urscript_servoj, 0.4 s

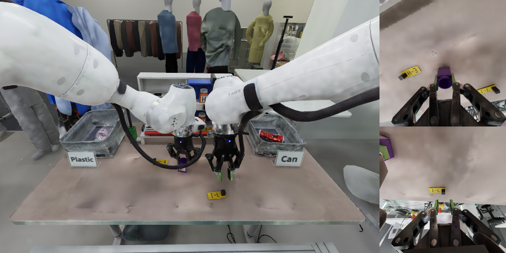R joints 21 1 14 -127 10 109 24, 336 -129 83, -36 -5 -93, 15 -99 0, 37. L joints -25 16 -17 -117 6 132 -28, 444 22 37, -1 0 -100, -25 -97 0, 39. Camera -58 15 561, 83 -3 -55, -2 -100 2
servoj([0.3617, 0.0243, 0.2364, -2.2231, 0.1787, 1.9054, 0.4149]) # right
rq_move(147) # right
servoj([-0.4303, 0.2749, -0.2978, -2.0424, 0.0968, 2.3034, -0.4963]) # left
rq_move(141) # left

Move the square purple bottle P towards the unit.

servoj([0.3652, 0.0382, 0.2356, -2.2154, 0.1809, 1.9046, 0.4333]) # right
rq_move(148) # right
servoj([-0.4324, 0.2750, -0.2960, -2.0426, 0.0985, 2.3053, -0.4982]) # left
rq_move(255) # left
